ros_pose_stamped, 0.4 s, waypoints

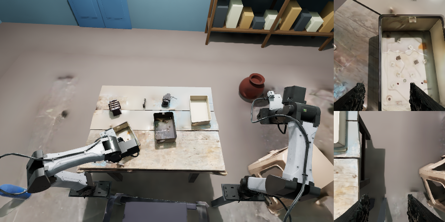R 276 -440 304, 47 1 -88, 1 -100 -1, 39. L 194 270 146, 57 33 -75, 52 -86 2, 46. Camera -144 -11 990, 54 2 -84, 2 -100 0
right_pose: {position: {x: 0.2758, y: -0.4402, z: 0.3038}, orientation: {x: -0.970, y: -0.004, z: -0.241, w: 0.006}}
right_gripper: {position: 0.0386}
left_pose: {position: {x: 0.1936, y: 0.2703, z: 0.1458}, orientation: {x: -0.901, y: -0.253, z: -0.340, w: 0.087}}
left_gripper: {position: 0.0455}

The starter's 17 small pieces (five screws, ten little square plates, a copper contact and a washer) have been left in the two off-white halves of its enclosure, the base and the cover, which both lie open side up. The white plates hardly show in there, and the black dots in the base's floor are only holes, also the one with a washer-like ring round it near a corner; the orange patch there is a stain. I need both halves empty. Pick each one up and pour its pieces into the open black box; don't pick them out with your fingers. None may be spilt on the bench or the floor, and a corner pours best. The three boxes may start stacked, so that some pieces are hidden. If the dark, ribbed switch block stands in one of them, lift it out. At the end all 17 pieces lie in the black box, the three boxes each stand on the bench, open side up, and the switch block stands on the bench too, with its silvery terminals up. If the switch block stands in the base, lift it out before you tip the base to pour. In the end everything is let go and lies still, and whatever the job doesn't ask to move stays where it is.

right_pose: {position: {x: 0.2716, y: -0.4374, z: 0.3104}, orientation: {x: -0.968, y: -0.006, z: -0.250, w: 0.009}}
right_gripper: {position: 0.0397}
left_pose: {position: {x: 0.1871, y: 0.2735, z: 0.1372}, orientation: {x: -0.883, y: -0.260, z: -0.373, w: 0.118}}
left_gripper: {position: 0.0448}
